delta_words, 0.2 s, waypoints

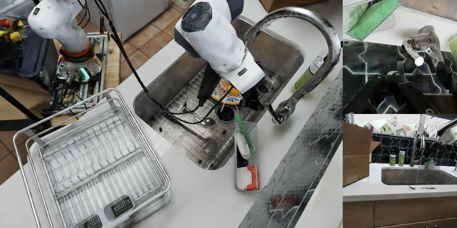R 264 554 334, 63 77 -8, 32 -17 93, 53. Camera 976, 0 89 46, 100 0 0

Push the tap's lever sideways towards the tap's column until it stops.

R up 2 away 1 tipaway 0 close 1
